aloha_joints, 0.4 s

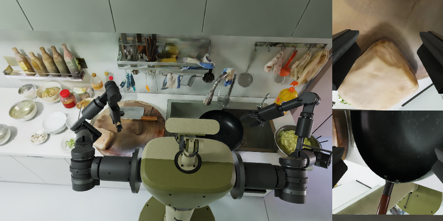R joints -56 46 102 -90 88 123 25, 419 -368 415, 7 66 -75, -5 -75 -66, 78. L joints -137 -66 133 -113 -57 130 -6, 394 404 355, -4 10 -99, -83 -56 -2, 55. Camera -300 51 1392, 63 4 -78, 6 -100 -1
[-2.386, -1.159, 2.318, -1.975, -0.991, 2.277, -0.109, 0.71, -0.986, 0.811, 1.781, -1.572, 1.536, 2.145, 0.437, 1.00]

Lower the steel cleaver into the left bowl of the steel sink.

[-2.448, -1.309, 2.357, -1.844, -0.881, 2.279, -0.675, 0.70, -0.986, 0.811, 1.781, -1.572, 1.536, 2.145, 0.437, 1.00]
